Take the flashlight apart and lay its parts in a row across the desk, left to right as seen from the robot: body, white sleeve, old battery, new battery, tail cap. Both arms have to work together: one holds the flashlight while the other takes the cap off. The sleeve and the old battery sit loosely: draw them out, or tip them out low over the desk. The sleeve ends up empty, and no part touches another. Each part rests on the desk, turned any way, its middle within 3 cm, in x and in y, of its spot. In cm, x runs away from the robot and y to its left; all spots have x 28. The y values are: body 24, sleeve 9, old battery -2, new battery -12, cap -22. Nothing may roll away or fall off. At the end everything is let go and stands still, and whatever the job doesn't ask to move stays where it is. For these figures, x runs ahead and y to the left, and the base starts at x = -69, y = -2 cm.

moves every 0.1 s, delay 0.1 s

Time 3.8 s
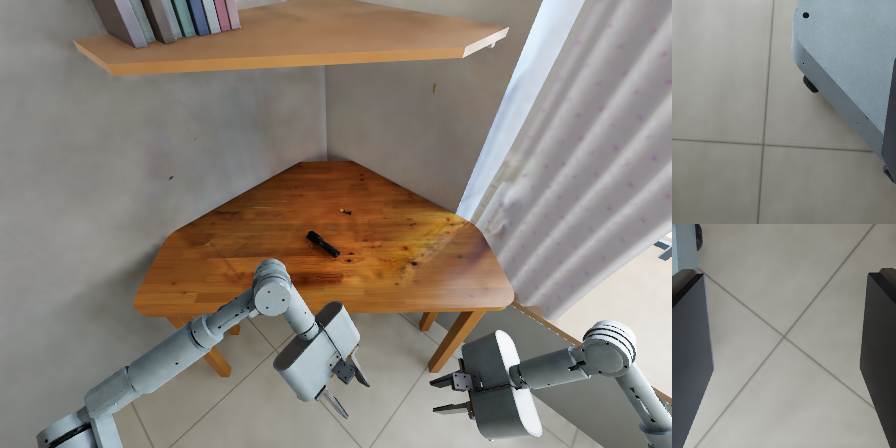C546 R558673291450586504509501600041e639639220 L514666289544582463435501424062e413627268 E500546

B519504500
B519504500
B519504500
B519504500
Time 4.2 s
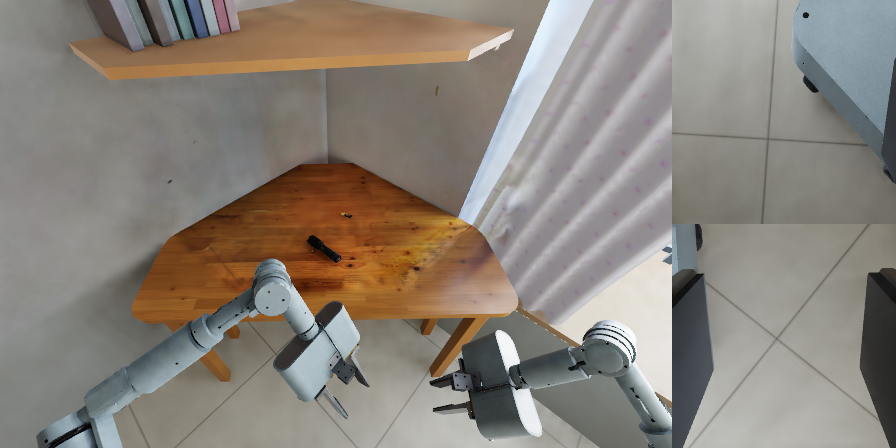C546 R558673291450586504509501600041e639639220 L514666289544582463435501424062e413627268 E500546

B519504500
B519503500
B518503500
B518504500
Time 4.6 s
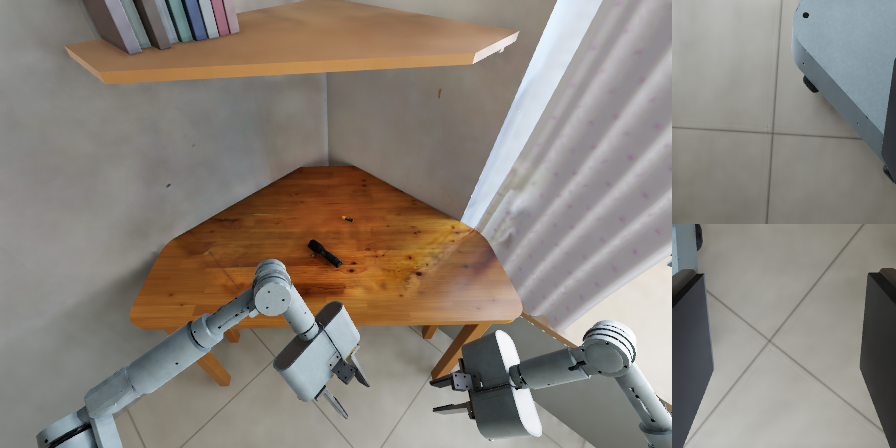C546 R558673292450586504509501600041e639639220 L514666289544582463435501424062e413627268 E500546

B518504500
B519504500
B519504500
B519504500
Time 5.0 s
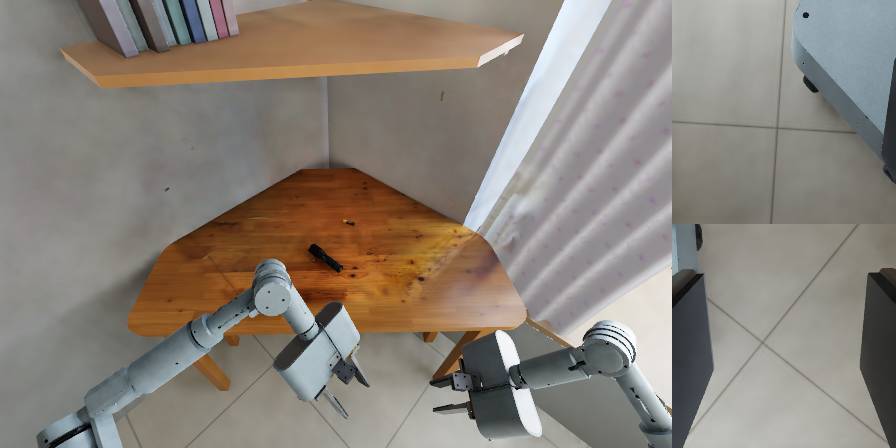C546 R558673292450586504509501600041e639639220 L514666289544582463435501424062e413627268 E500546

B519504500
B519504500
B519504500
B519504500
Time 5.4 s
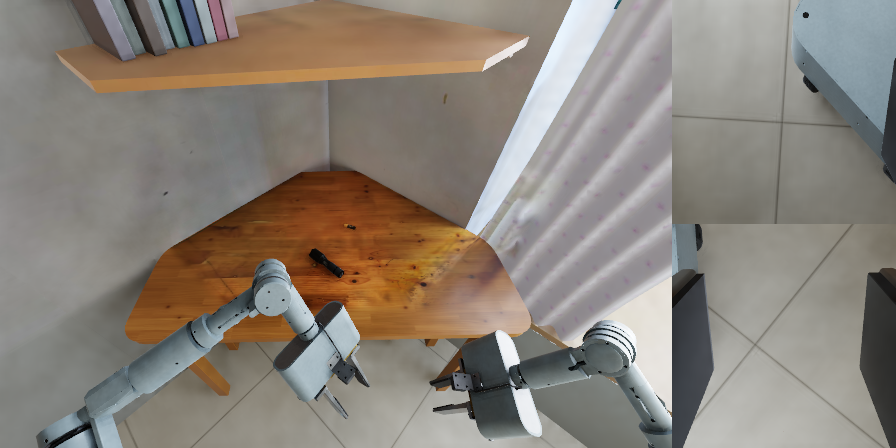C546 R558673292450586504509501600041e639639220 L514666289544582463435501424062e413627268 E500546

B519504500
B519504500
B519504500
B519504500
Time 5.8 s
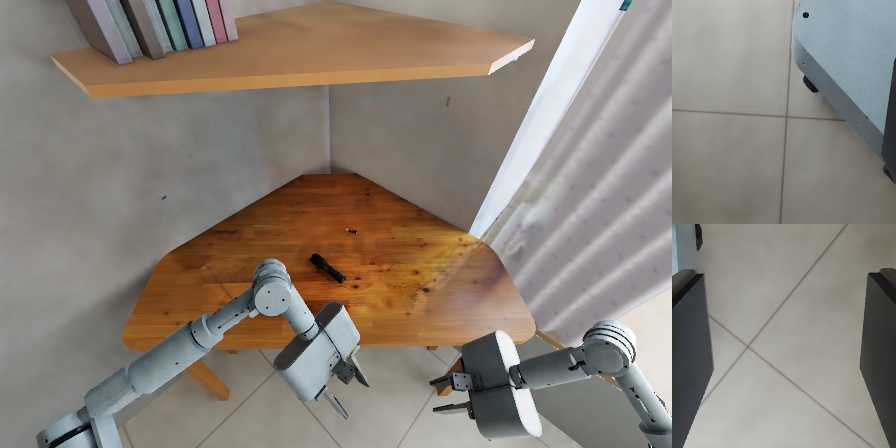C546 R558673292450586504509501600041e639639220 L514666289544582463435501424062e413627268 E500546

B519503500
B519503500
B518503500
B518504500
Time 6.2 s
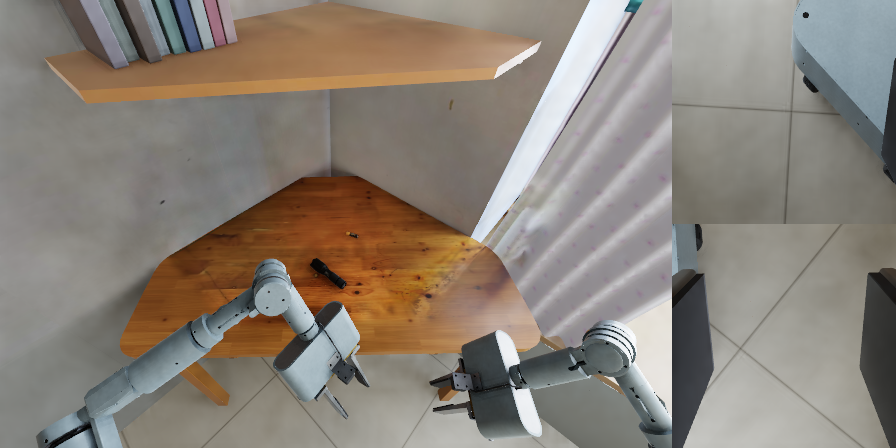C546 R558673292450586504509501600041e639639220 L514666289544582463435501424062e413627268 E500546

B518504500
B519504500
B519504500
B519504500
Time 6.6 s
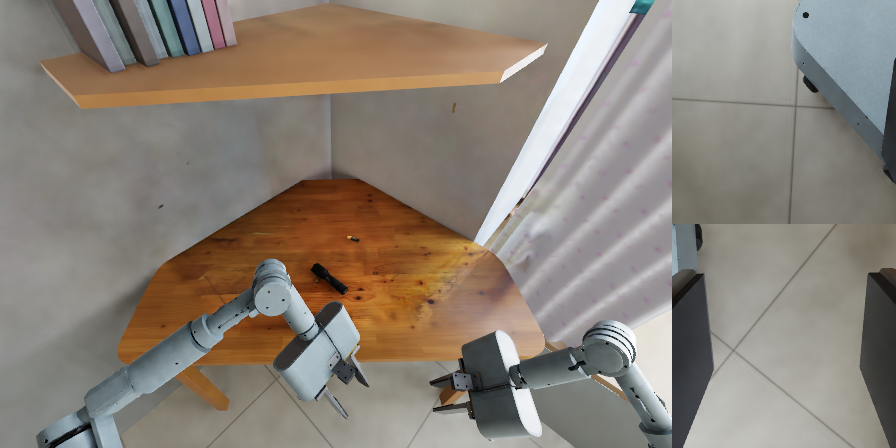C546 R558673292450586504509501600041e639639220 L514666289544582463435501424062e413627268 E500546

B519504500
B519504500
B519504500
B519504500
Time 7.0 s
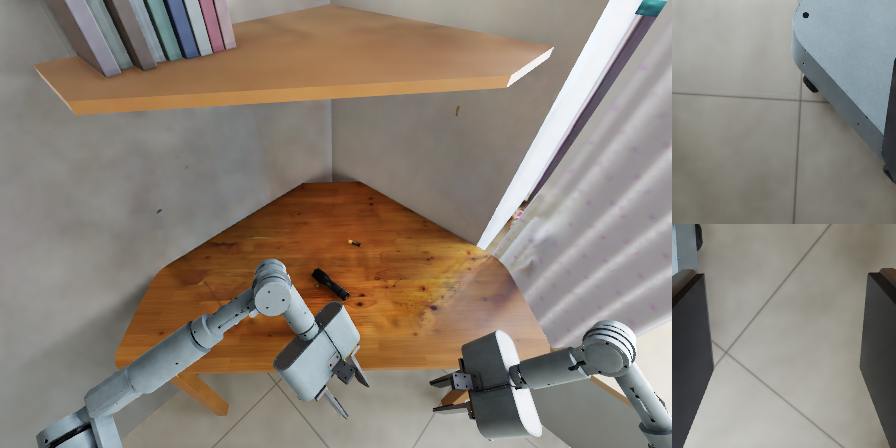C546 R558673292450586504509501600041e639639220 L514666289544582463435501424062e413627268 E500546

B519504500
B519504500
B519504500
B519504500
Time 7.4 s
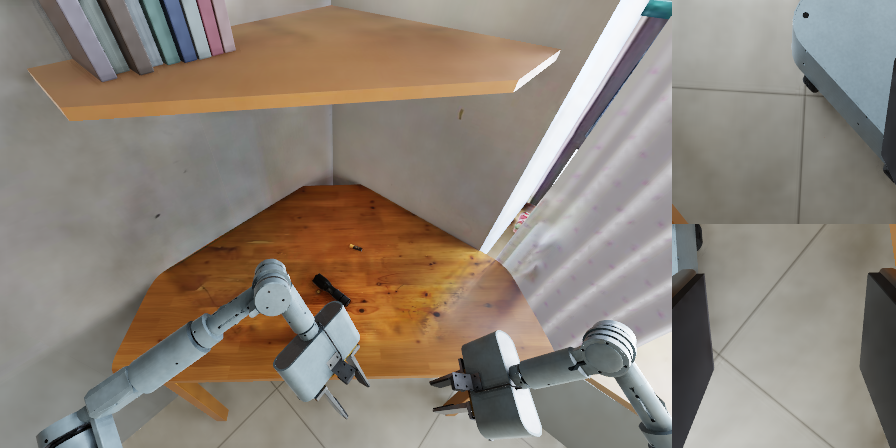C546 R558673292450586504509501600041e639639220 L514666289544582463435501424062e413627268 E500546

B519504500
B518504500
B518504500
B518504500
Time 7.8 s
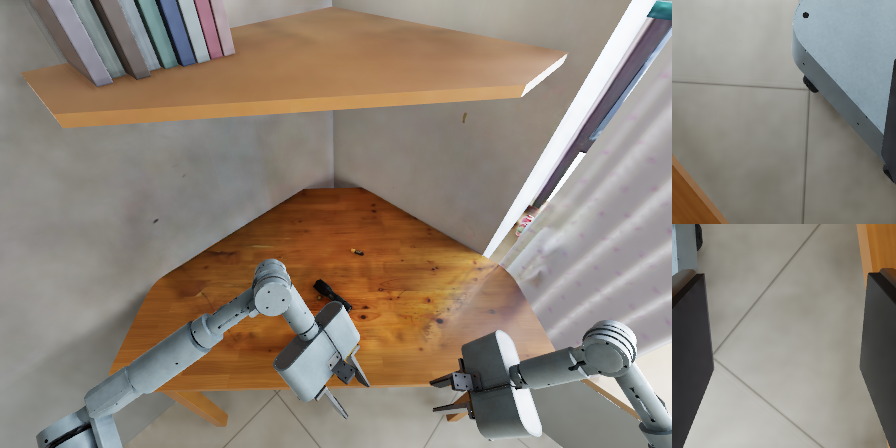C546 R558673292450586504509501600041e639639220 L514666289544582463435501424062e413627268 E500546

B519503500
B519503500
B519504500
B519504500
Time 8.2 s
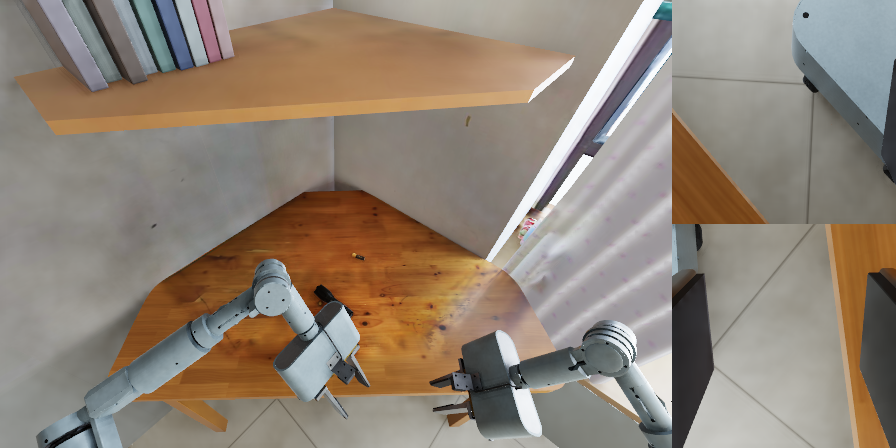C546 R558673292450586504509501600041e639639220 L514666289544582463435501424062e413627268 E500546

B519504500
B519504500
B519504500
B519504500
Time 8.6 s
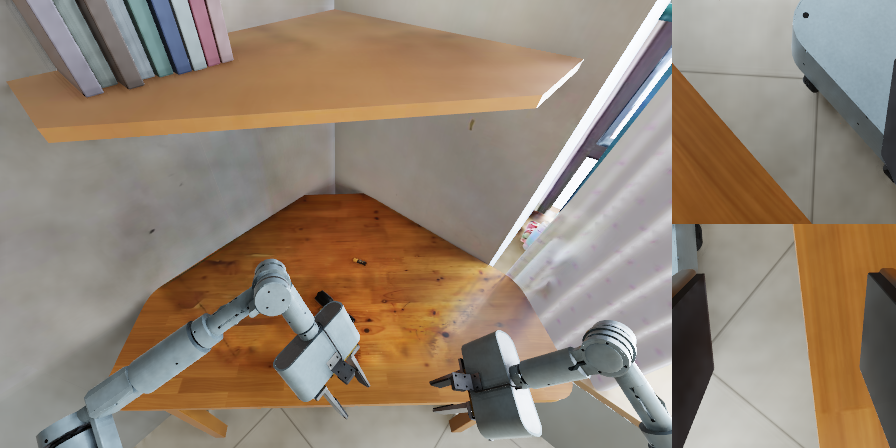C546 R558673292450586504509501600041e639639220 L514666289544582463435501424062e413627268 E500546

B519504500
B519504500
B519504500
B519504500
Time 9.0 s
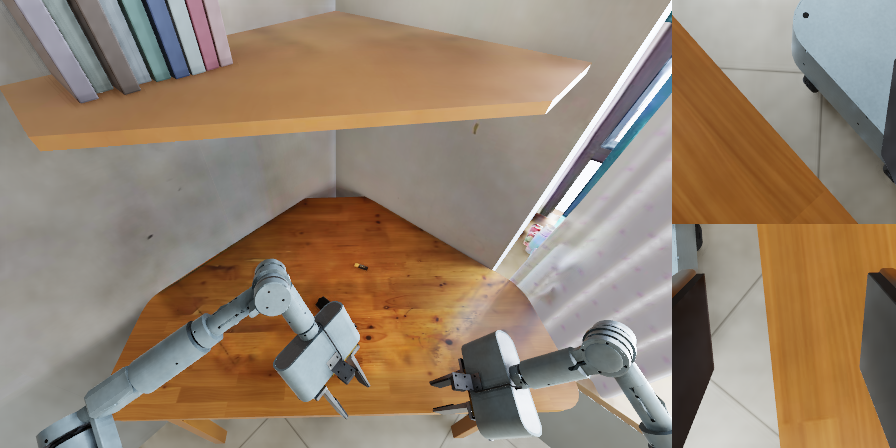C546 R558673292450586504509501600041e639639220 L514666289544582463435501424062e413627268 E500546

B519504500
B519504500
B518504500
B518503500
